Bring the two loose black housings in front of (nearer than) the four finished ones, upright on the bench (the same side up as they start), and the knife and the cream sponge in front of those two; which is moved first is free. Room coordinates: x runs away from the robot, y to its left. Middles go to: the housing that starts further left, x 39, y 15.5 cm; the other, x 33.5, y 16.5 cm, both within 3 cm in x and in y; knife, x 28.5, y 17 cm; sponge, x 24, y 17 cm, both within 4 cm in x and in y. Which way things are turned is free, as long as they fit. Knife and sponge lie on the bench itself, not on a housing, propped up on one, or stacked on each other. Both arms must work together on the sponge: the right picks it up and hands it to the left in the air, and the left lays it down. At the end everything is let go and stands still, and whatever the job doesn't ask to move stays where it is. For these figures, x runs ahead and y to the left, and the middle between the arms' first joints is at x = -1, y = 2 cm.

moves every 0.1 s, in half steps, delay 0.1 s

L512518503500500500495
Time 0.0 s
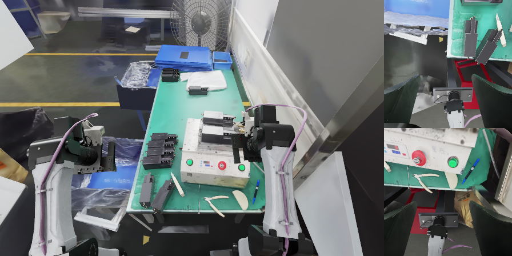C546 R553640341497589546600500506087 L419640333498588548600498507087

L526536504498500500495
L549576507492500500500
L566598506488500501500
L573618510486498501500
L571626518484494501500
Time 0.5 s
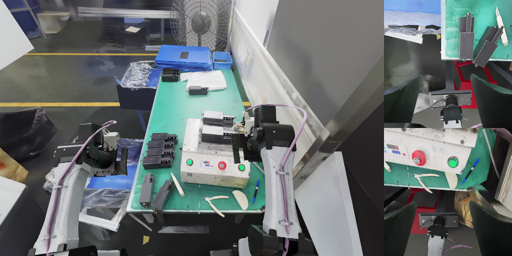C546 R553640341497589546600500506087 L427655336500590543600499503083

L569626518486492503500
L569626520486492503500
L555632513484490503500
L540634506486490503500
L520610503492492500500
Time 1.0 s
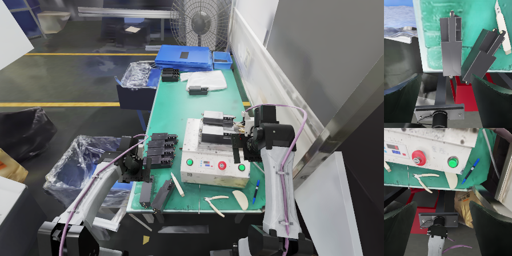C546 R553640341497589546600500506087 L441682341499594535600500502083

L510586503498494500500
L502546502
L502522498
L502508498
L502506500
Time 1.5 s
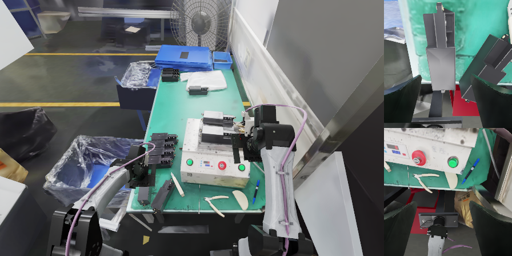C546 R553640341497589546600500506087 L443695342499594534600500504083

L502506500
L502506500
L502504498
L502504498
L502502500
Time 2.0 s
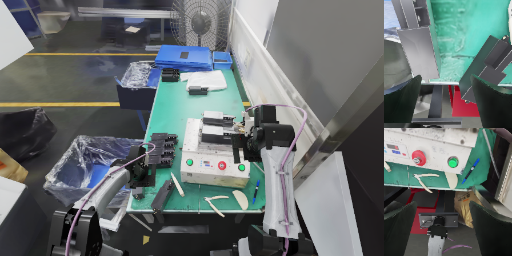C546 R553640341497589546600500506087 L443696342498594534600500505083

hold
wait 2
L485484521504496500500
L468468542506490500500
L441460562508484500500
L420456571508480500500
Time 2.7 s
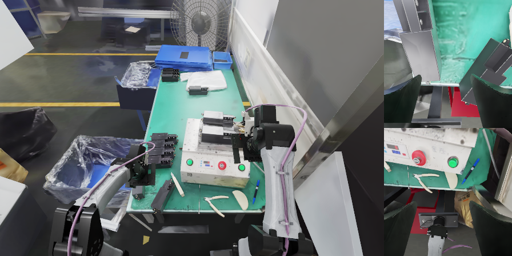C546 R553640341497589546600500506087 L441695345497594534600500508083

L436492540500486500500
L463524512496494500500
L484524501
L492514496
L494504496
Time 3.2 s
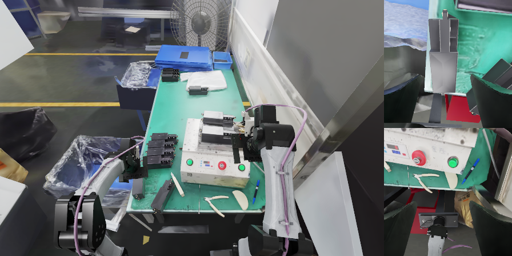C546 R553640341497589546600500506087 L432695351493594534598501518083

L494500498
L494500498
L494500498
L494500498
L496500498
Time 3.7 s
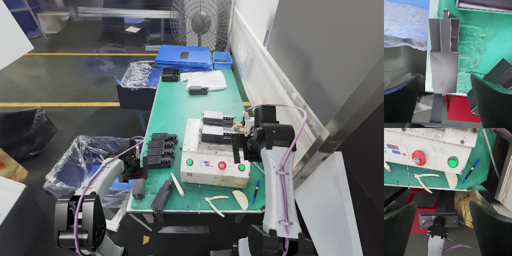C546 R553640341497589546600500506087 L431696351493594534599501517083

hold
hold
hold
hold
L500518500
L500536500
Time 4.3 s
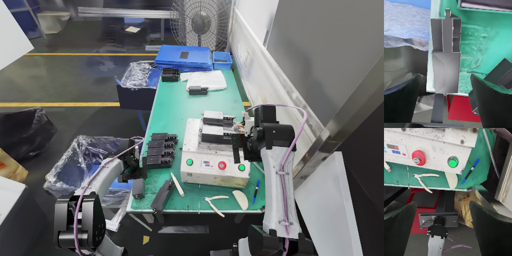C546 R553640341497589546600500506087 L431696351493594534599501517083

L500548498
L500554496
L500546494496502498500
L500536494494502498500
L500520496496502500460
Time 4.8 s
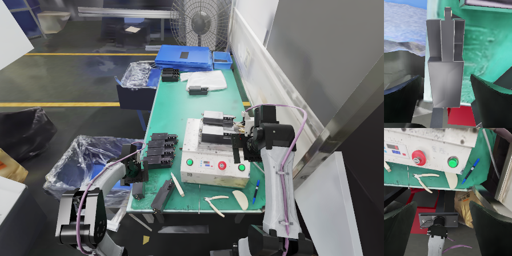C546 R553640341497589546600500506087 L431705350494594534599501517083

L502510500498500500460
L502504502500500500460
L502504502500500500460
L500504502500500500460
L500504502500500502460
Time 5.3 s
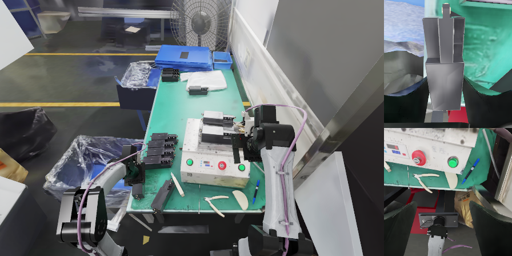C546 R553640341497589546600500506087 L431706350495594533599500516050

L501474512506500502490
L499442522512500501490
L507424510512518501490
L516406497512538501490
L525416477512566501490
L534432466512586499490
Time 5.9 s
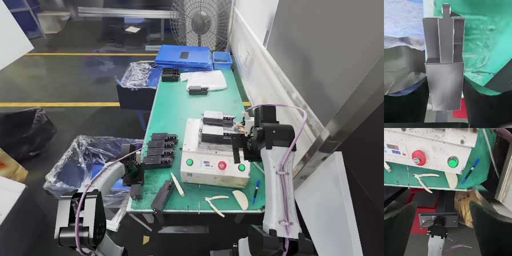C546 R553640341497589546600500506087 L431702347497595531600501507050

L541442490512602499490
L545452509508610500490
L544452533510612499490
L545448553514614497490
L546454561512616497490
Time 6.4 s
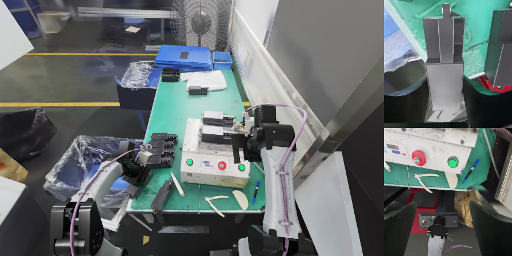C546 R553640341497589546600500506087 L436694345515595528587500450050

L546456569512616497490
L544456598516616497490
L543456618518616497490
L538486604516600495490
L534516576512584493490
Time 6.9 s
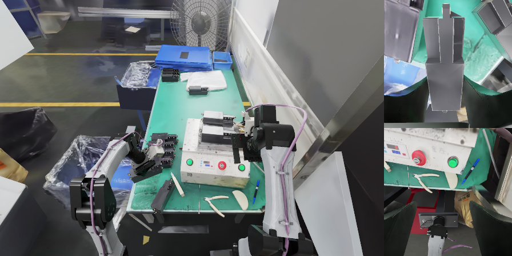C546 R553640341497589546600500506087 L441689360529595511537499407050

L528546528504556494490
L524560507500534494490
L522536497500518494490
L520516493498510494490
L520500497502506494490
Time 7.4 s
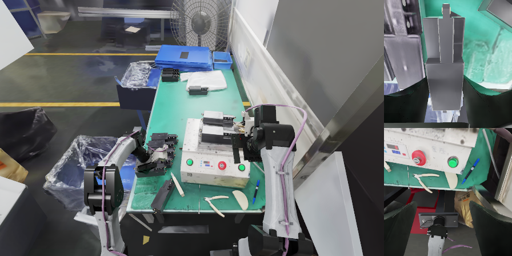C546 R553640341497589546600500506087 L443699365532595502510499400050

L520494499502506494490
L520492497502504494490
L516490499502504496490
L510490499
L504490500
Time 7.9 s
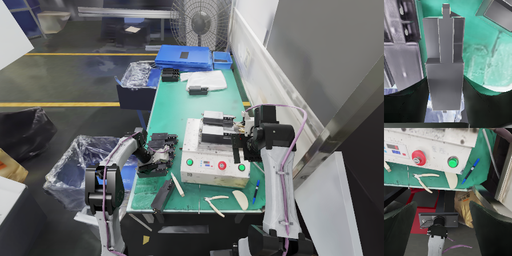C546 R553640341497589546600500506087 L445700365534594501507499400050

L500492500
L500492502
L500492502
L500492500
L498492502
L500492502
L500492502
L500492502
L500492502
L498492502
L498494502
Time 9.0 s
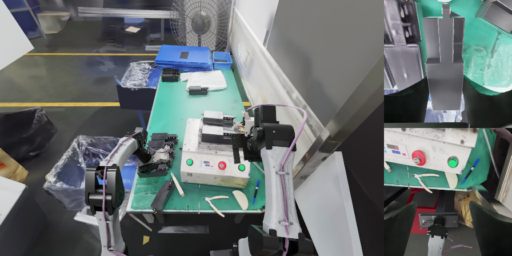C546 R553640341497589546600500506087 L445700365534594501507499400050

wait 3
L502522494498500500490
L503544488494502500490
L503552482492500500490
L503552484492500500490
L501550486492500500490
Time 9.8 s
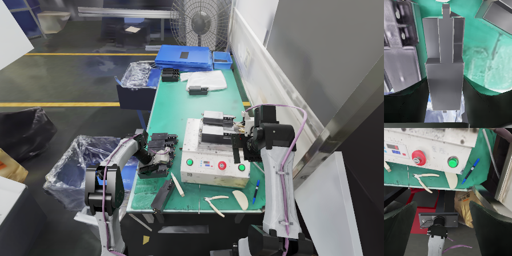C546 R553640341497589546600500506087 L445702365534594502506499400050

L499552484490500501490
L499546482488500501514
L499540484490500501508
L499538486490500501507
L499538486490500501500
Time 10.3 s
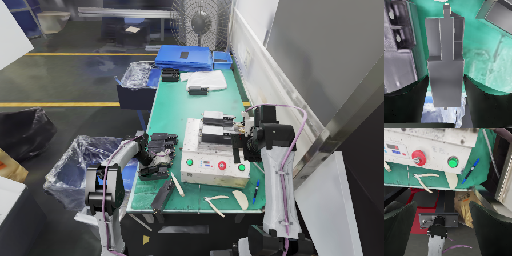C546 R553640341497589546600500506087 L445705364534594502506499400059

L499536486490500501500
L499536486490500501500
L499534488490500501500
L500486508500500500500
L502436526512500499500
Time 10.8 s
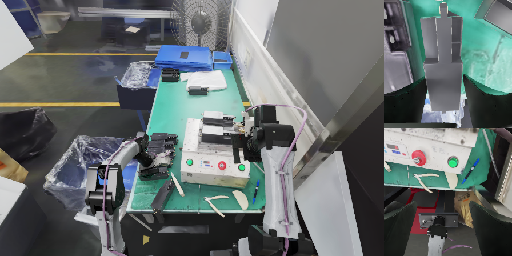C546 R553640341497589546600500506087 L445707363534594500506497400058

L511400509514484499500
L519384481510468499500
L542390425504426500500
L556406389500390502500
L565426372498362500524
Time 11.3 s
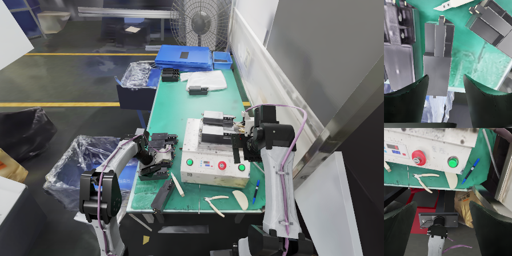C546 R553640341497589546600500506087 L450694358534594508523500403058

L565438376498346496524
L548474397498354496514
L535504414498366498500
L511542449496402500500
L495562480498436502500
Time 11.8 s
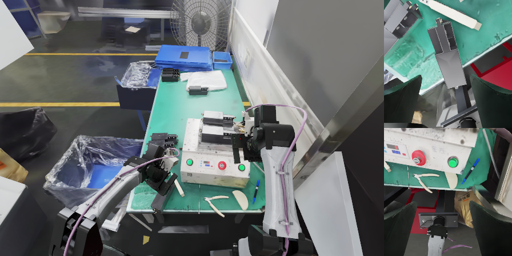C546 R553640341497589546600500506087 L465690335521594528582499443082

L484540499502462504500
L486516499502478506500
L492500504502486504500
L492496506504490504500
L492496506504492504500
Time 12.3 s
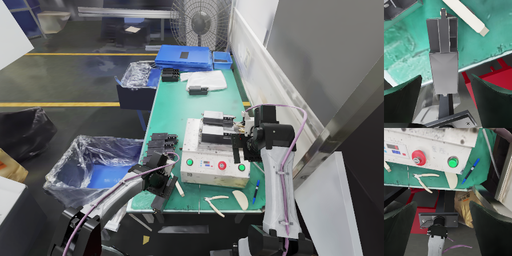C546 R553640341497589546600500506087 L465696333515594530592498460082

L492496506504494504500
L494496504502496504500
L496496504
L498496502
L500496502
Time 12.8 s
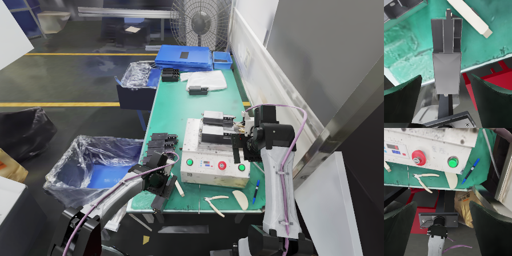C546 R553640341497589546600500506087 L464696334512594531593500463082

L502496502
L502496502
L502496502
L502496502
L502496502
L502496502
L502496502
L502496502
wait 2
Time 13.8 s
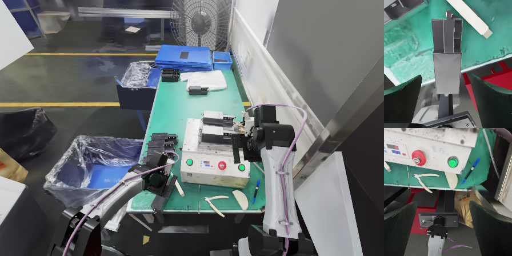C546 R553640341497589546600500506087 L464696334512594531593500463082

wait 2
L500524496
L500546492496500500500
L497564488
L493574478490500503500
L493564478492500502500
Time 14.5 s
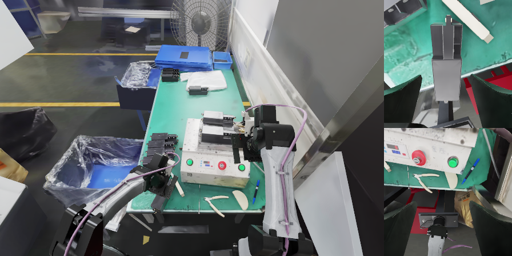C546 R553640340497589546600500506087 L465700335513594533593500463082

L493552480492500502500
L493536482494500502460
L495526484494498502460
L495520486494498502460
L495520486496500502460
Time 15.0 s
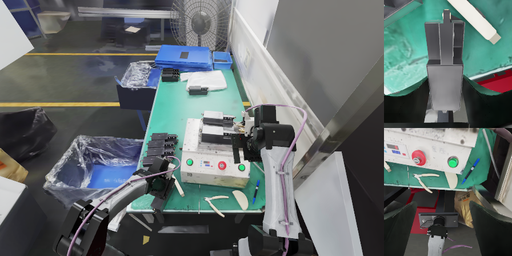C546 R553640340497589546600500506087 L464705334512594531593500463050

L495520488496500502460
L493520486496500502460
L500484502502500498490
L505448516510500495490
L497426512510518495490
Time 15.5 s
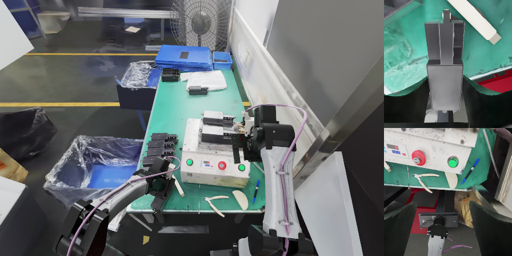C546 R553640340497589546600500506087 L464705334512594531593501463050

L491408511514538495490
L477410519516566493490
L465426524514588495490
L458440540512604497490
L459444552514614497490
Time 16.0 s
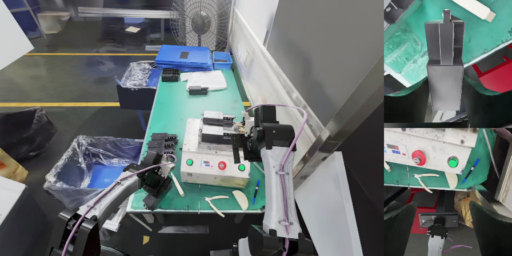C546 R553640340497589546600500506087 L459695333519595525579500439050

L461448582516618495490
L460454599516620495490
L469486590514606493490
L476514574512590491490
L490546533506562492490
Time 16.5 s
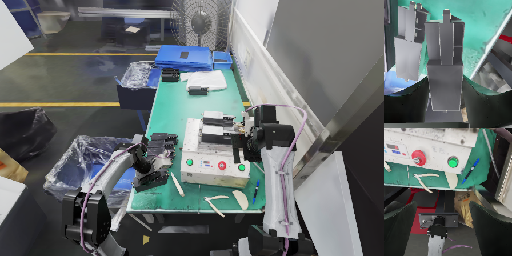C546 R553640340497589546600500506087 L449690346530595508528500404050

L496566508504538492490
L500544498504520492490
L500524492500510494490
L500504498500506494490
L500500502502502494490
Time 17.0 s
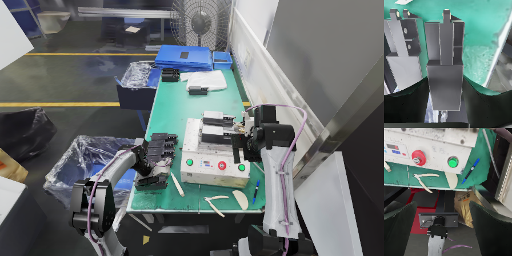C546 R553640340497589546600500506087 L448699348531595501507499400050

L500500502502502494490
L500500500500502494490
L500500500500502494490
hold
hold
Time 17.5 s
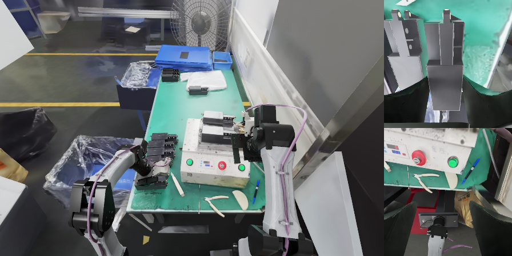C546 R553640340497589546600500506087 L447699348533594502506500400050

hold
hold
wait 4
L498512498
L498524498500502498490
L498532500
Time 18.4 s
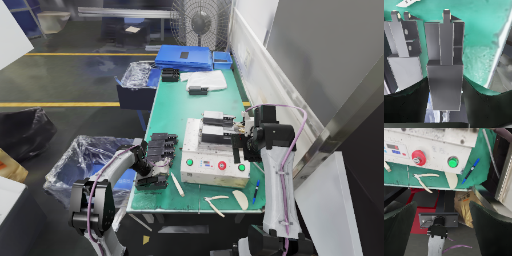C546 R553640340497589546600500506087 L447700348535594501506499400050

L500532502
L502528500
L502526496498500500490
L502516498498500500514
L502512500498500500508
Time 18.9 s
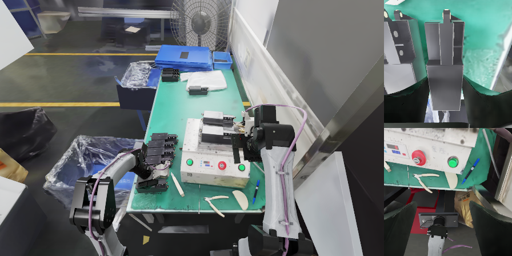C546 R553640340497589546600500506087 L447705347535594500505498400050

L502510500498500500507
L502506500
L502504502
hold
hold
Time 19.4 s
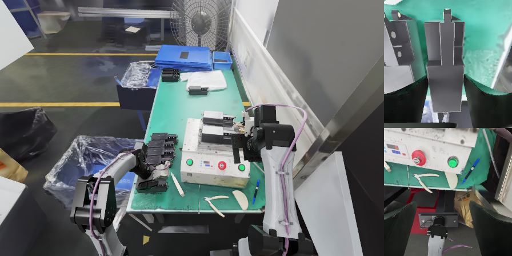C546 R553640340497589546600500506087 L447706347535594500505497400058

L503470510506500500500
L501436522514500499500
L513406511516508503500
L524380499518516505500
L553408451517542517500
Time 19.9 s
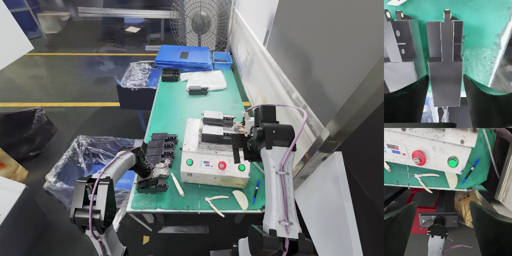C546 R553640340497589546600500506087 L448701346535594498505497400058

L579448411516564527500
L603484408516588539500
L608504428517600547500
L612498491533608548500
L614492533543610546500
